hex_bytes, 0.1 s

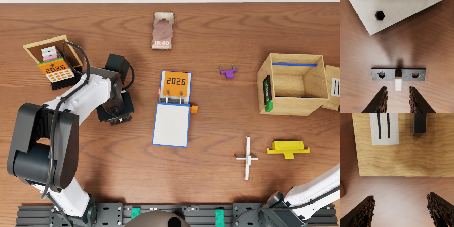R 559 827 305, -5 96 26, 97 10 -21, 58. L -160 839 293, 0 100 -1, 95 1 30, 22. Camera 883, 0 94 34, 100 0 0

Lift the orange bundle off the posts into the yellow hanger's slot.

7677B27E082F8237E15F2804806791800800800C30
